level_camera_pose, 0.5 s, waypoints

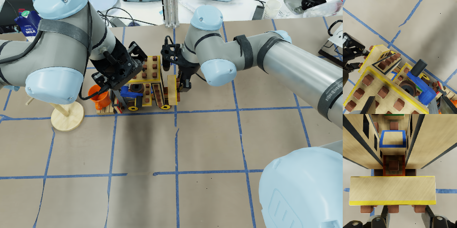R -4 699 442, -25 97 -1, -3 0 100, 46. L -145 532 360, 16 98 16, -78 22 -58, 85. Camera 802, -5 91 42, 100 5 0
R499675360475597499497500600046 L464633340516598516422522442085

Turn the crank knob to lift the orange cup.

R499675360475597499497500600005 L459639329524593526403526498085
